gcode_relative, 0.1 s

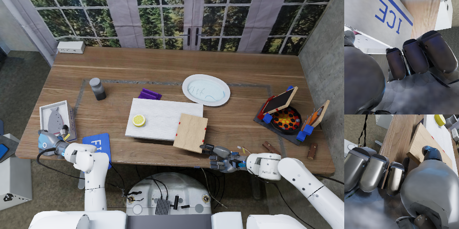R 339 -141 97, 24 97 -5, 11 2 99, 34, tips -57 -138 237, -56 -181 236, -25 -143 134, -4 -144 128, 9 -151 122. L 437 498 84, 56 15 -81, -31 95 -4, 65, tips -92 121 225, -92 198 225, -40 140 131, -21 144 128, -4 149 121. Camera -2 -2 986, 50 -2 -86, -1 -100 1

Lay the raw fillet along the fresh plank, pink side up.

T1 G91 G1 X-1.5 Y-3.2 Z0.7 A0.0 B0.0 C0.0 S36.4
T2 G91 G1 X0.2 Y-0.5 Z-1.5 A0.0 B0.0 C0.0 S63.6
